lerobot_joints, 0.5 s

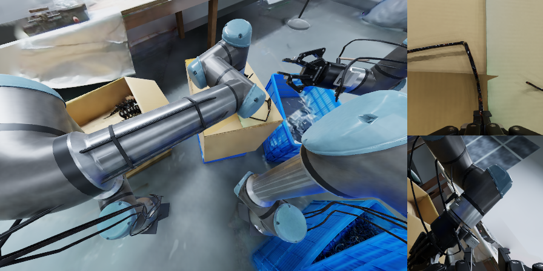R joints 44 -83 86 -1 -29 -58, 479 -273 826, 29 96 2, 53 -18 83, 34. L joints 37 -75 84 -111 -88 -248, 505 -130 634, 15 -15 -98, 24 -95 18, 5. Camera 69 -3 1108, 45 1 -89, 1 -100 0
{"right_j1.pos": 44.2, "right_j2.pos": -82.7, "right_j3.pos": 86.5, "right_j4.pos": -1.4, "right_j5.pos": -29.3, "right_j6.pos": -58.3, "right_grip.pos": 39, "left_j1.pos": 36.9, "left_j2.pos": -75.1, "left_j3.pos": 84.1, "left_j4.pos": -111.1, "left_j5.pos": -87.9, "left_j6.pos": -247.8, "left_grip.pos": 5}

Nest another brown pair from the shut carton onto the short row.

{"right_j1.pos": 44.2, "right_j2.pos": -82.7, "right_j3.pos": 86.5, "right_j4.pos": -1.4, "right_j5.pos": -29.3, "right_j6.pos": -58.3, "right_grip.pos": 39, "left_j1.pos": 40.1, "left_j2.pos": -75.8, "left_j3.pos": 71.5, "left_j4.pos": -97.6, "left_j5.pos": -89.0, "left_j6.pos": -244.8, "left_grip.pos": 0}
